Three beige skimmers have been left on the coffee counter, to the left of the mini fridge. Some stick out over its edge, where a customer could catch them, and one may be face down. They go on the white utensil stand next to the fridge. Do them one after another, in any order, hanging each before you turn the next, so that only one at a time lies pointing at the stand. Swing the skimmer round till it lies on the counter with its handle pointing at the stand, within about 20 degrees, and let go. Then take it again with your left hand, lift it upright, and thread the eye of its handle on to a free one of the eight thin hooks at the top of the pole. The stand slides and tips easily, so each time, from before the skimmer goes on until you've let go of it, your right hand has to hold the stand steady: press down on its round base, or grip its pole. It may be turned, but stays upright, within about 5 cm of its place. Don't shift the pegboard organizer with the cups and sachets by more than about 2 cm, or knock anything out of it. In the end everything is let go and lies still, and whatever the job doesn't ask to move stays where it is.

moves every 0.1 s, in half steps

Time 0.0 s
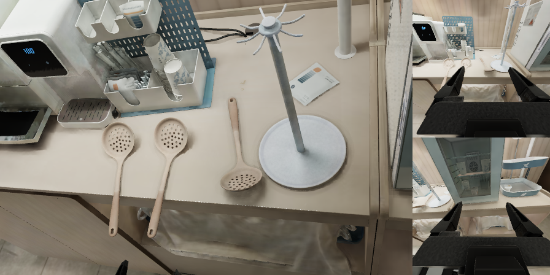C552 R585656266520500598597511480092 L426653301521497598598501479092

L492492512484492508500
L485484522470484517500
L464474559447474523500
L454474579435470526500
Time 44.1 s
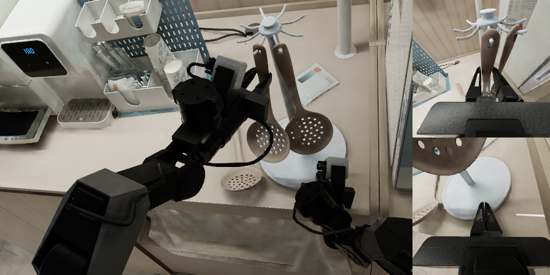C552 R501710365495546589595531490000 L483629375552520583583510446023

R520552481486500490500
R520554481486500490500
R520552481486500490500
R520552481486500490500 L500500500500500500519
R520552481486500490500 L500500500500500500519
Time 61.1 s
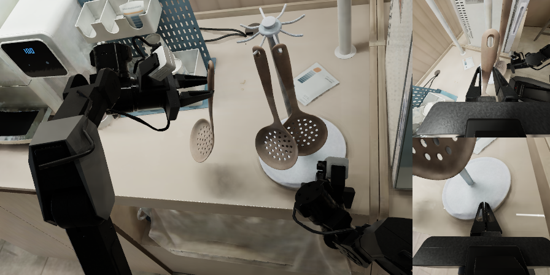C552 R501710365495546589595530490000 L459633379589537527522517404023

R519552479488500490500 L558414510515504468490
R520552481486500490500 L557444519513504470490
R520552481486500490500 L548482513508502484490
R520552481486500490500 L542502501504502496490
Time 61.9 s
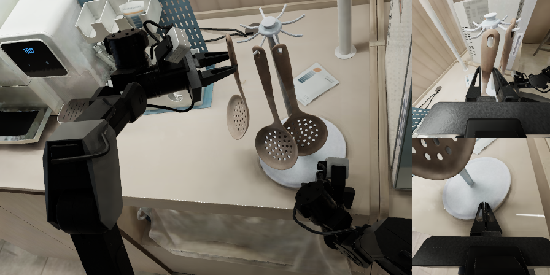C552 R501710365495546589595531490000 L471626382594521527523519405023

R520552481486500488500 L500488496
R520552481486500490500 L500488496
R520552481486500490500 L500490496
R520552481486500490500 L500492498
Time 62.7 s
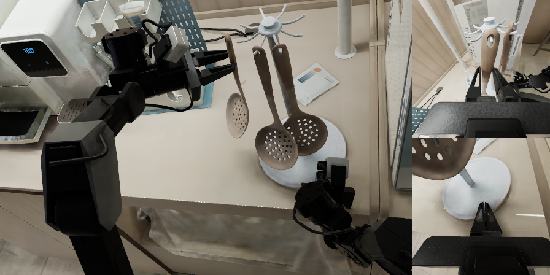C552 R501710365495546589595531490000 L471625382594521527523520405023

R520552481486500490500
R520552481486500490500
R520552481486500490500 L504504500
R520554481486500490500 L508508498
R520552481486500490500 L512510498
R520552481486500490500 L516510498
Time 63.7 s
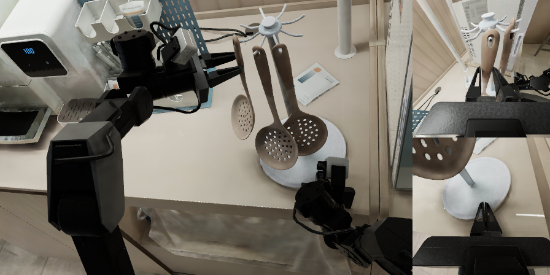C552 R501710365495546589595531490000 L474627382594521528524520405023

R520552481486500490500 L516506504
R520552481486500490500 L518508502
R520552481486500490500 L518508502
R520552481486500490500 L516508502
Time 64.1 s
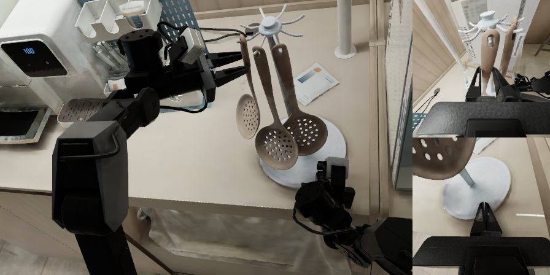C552 R501710365495546589595531490000 L477628382594521528524520405023

R520552481486500490500 L516508502496502492490
R520552481486500490500 L516508500494504488490
R520552481486500490500 L512510498496504490490
R520554481486500490500 L512510496494504488490
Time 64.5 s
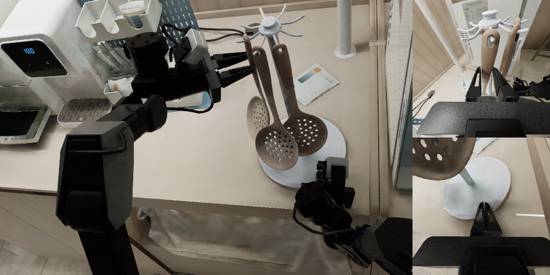C552 R501710365495546589595531490000 L479628382595515527525514404023

R520552481486500490500 L514508494492504486490
R520554481486500490500 L514508494494504490490
R520552481486500490500 L508508496
R520552481486500490500 L504506498
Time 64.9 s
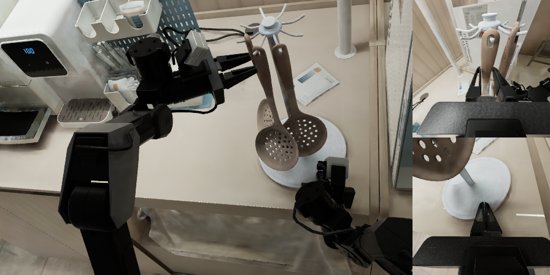C552 R501710365495546589595531490000 L480628382596510525524509403023

R520552481486500490500 L504506498
R520552481486500490500 L504506498
R520554481486500490500 L504506498
R520552481486500490500 L504504500
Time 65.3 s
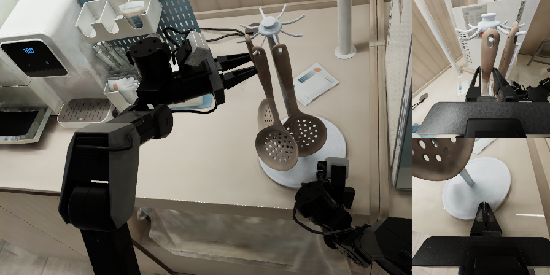C552 R501710365495546589595531490000 L481628382596510525524510403023

R520552481486500490500 L502504500
R520552481486500490500 L502504500
R520552481486500490500 L502504500
R520552481486500490500
R520552481488500490500 L502502500500500500519
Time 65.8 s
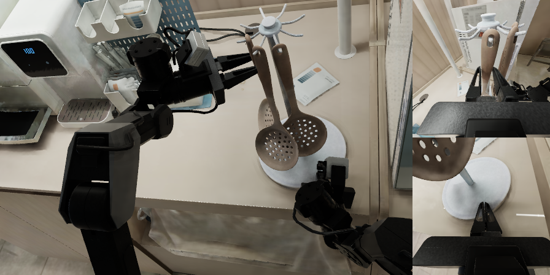C552 R501710365495546589595531490000 L481628382596510525524510403023

R520552481486500490500 L500502500500500500519
R520554481486500490500 L500502500500500500516
R520552481486500490500 L496498502
R520552481486500490500 L496496502
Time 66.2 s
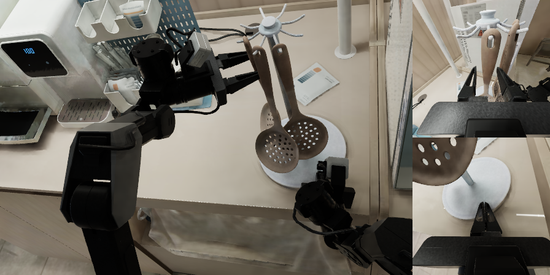C552 R501710365495546589595531490000 L482629381597510524523509403040

R520552481486500488500 L496496500
R520552481486500488500
R520552481486500490500 L484498496
R520552481486500490500 L468500493
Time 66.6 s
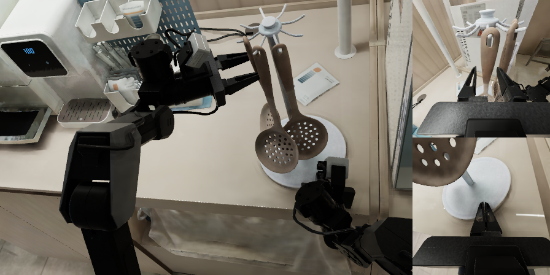C552 R501710365495546589595530490000 L480629381597510523523509403040

R520552481486500490500 L444496487
R520554481486502490500 L429494482500496500500
R516544486490500492500 L439476468500490500508
R512534490492500494500 L457462455500484502508
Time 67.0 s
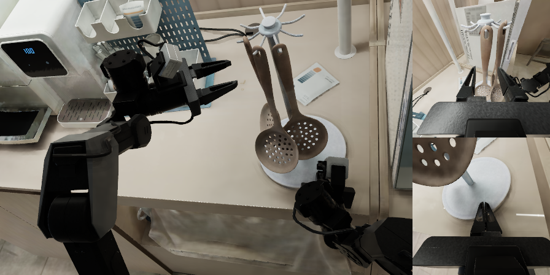C552 R501710365495546589595531490000 L469627376596511527526509404045

R504514498496500496500 L476446439500482502512
R496496504498500500500 L484438432502478502508
R496478496 L484442424502476502505
R500462488 L484446420502478502500
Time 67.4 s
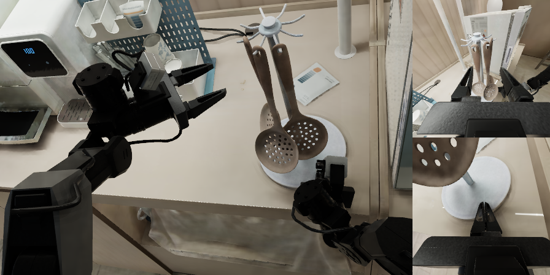C552 R501709365496547588595529489000 L465616364590512542541510409055

R501454460 L493468446500488502500
R502454436 L499488478
R502468410 L500506500
R501472402 L500506502
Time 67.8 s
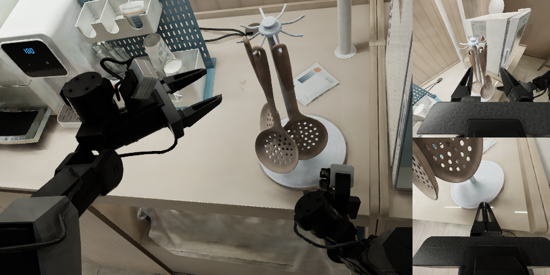C552 R502701353496547588595530489000 L464613359589512545543511411055

R505472402
R505470404
R502482440
R501494474
